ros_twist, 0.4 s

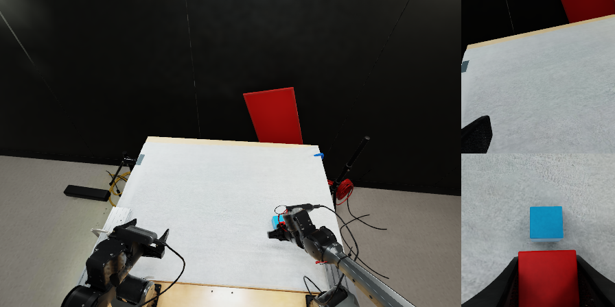R 224 -172 94, 53 11 -84, 21 -98 1, 37. L 142 255 208, 88 -19 -43, -22 -97 -2, 100. Camera -121 18 880, 65 2 -76, 6 -100 3

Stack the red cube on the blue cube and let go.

right_twist: {linear: {x: 0.051, y: 0.008, z: -0.003}, angular: {x: 0.00, y: 0.00, z: 0.00}}
right_gripper: {position: 0.025}
left_twist: {linear: {x: 0.000, y: 0.000, z: 0.000}, angular: {x: 0.00, y: 0.00, z: 0.00}}
left_gripper: {position: 0.100}
